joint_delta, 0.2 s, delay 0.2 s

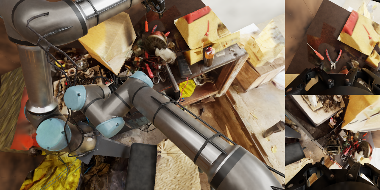R joints 160 -33 48 -113 -119 156, 298 341 129, 50 -5 -87, 87 4 50, 88. L joints 74 -50 68 -107 -90 -178, 752 399 155, 0 0 -100, -30 -95 0, 87. Camera 110 5 793, 27 35 -90, 42 -88 -22

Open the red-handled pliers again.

R500503496501500500501 L499497500501499500501
